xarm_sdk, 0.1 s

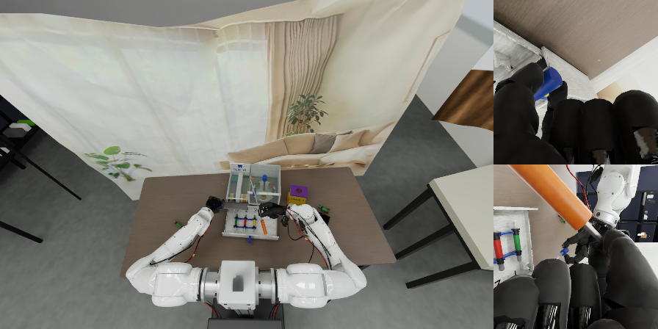R 370 -84 271, -35 88 33, -50 -47 72, 3, tips -13 -149 190, 3 -150 173, -18 -126 102, 0 -129 94, 5 -127 81. L 484 161 123, 14 -26 -95, 98 -7 17, 17, tips -17 146 189, -6 161 182, -16 121 101, -5 122 92, 9 124 83. Camera -127 -53 1317, 62 3 -78, 1 -100 -3
right.set_servo_cartesian([369.7, -83.7, 270.6, 65.5, 37.6, -173.5])
right.set_gripper_position(23)
right.move_thumb(-12.9, -148.7, 189.9)
right.move_index(2.7, -149.9, 173.3)
right.move_middle(-18.3, -125.6, 102.4)
right.move_ring(-0.4, -129.0, 93.5)
right.move_little(5.2, -126.6, 81.2)
left.set_servo_cartesian([484.4, 161.2, 122.8, 170.1, 14.4, 83.6])
left.set_gripper_position(156)
left.move_thumb(-16.8, 145.8, 188.9)
left.move_index(-5.9, 160.8, 182.1)
left.move_middle(-16.1, 121.4, 100.6)
left.move_ring(-5.3, 122.0, 91.6)
left.move_little(9.2, 124.2, 83.1)

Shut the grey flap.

right.set_servo_cartesian([380.6, -98.6, 260.7, 82.9, 45.6, -161.9])
right.set_gripper_position(0)
right.move_thumb(-13.0, -148.7, 189.9)
right.move_index(2.7, -150.0, 173.4)
right.move_middle(-18.5, -125.7, 102.3)
left.set_servo_cartesian([512.6, 158.2, 143.8, 169.7, 14.7, 83.4])
left.set_gripper_position(0)
left.move_thumb(-17.4, 146.5, 188.6)
left.move_index(-6.1, 161.2, 182.4)
left.move_ring(-5.3, 122.0, 91.5)
